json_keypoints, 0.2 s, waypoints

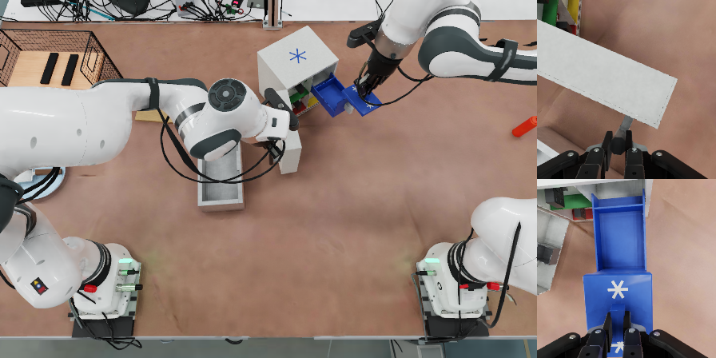R 457 -250 262, -5 9 -100, 54 -84 -10, 15. L 319 21 207, 16 -25 -96, -82 -57 1, 18. Camera -90 27 1044, 34 0 -94, 0 -100 0
{"right": {"points": [462.6, -260.6, 381.2, 447.9, -235.6, 263.5, 466.5, -264.7, 260.1]}, "left": {"points": [299.7, 50.2, 321.6, 304.0, 10.1, 207.0, 334.8, 31.6, 206.8]}}

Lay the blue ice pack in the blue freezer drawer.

{"right": {"points": [508.3, -222.4, 387.1, 494.0, -201.6, 269.4, 504.9, -218.3, 266.8]}, "left": {"points": [300.9, 51.2, 322.5, 312.9, 16.1, 207.9, 329.4, 27.6, 207.9]}}
